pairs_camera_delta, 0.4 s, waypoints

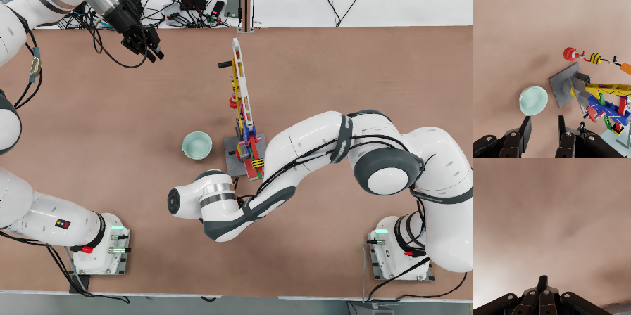R 52 176 1004, 62 17 77, -63 -49 61, 0. L -254 -318 890, 51 55 66, 81 -5 -59, 36. Camera 1060, -3 -38 -93

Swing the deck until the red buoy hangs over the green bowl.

R: position x=-51 y=-80 z=+2 rotation rx=+25.1 ry=-4.3 rz=-11.6 grip=+1 | L: position x=-2 y=+2 z=-1 rotation rx=-1.0 ry=-0.1 rz=+0.8 grip=+1
